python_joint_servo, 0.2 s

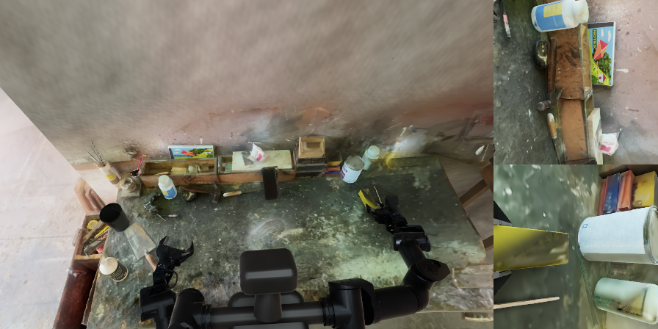R joints -23 -71 48 -61 -70 1 23, 507 -590 26, 80 16 -57, 20 -98 0, 41. L joints 38 9 29 -139 16 29 -32, 359 331 129, 92 -27 -28, -28 -96 -1, 107. Camera -112 44 1336, 57 -1 -82, -5 -100 -2
right.servo_j([-0.397, -1.234, 0.839, -1.060, -1.216, 0.014, 0.407])
right.gripper.move(0.041)
left.servo_j([0.670, 0.162, 0.512, -2.429, 0.285, 0.498, -0.552])
left.gripper.move(0.107)

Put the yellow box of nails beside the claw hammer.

right.servo_j([-0.323, -1.355, 0.827, -1.253, -1.303, 0.014, 0.316])
right.gripper.move(0.000)
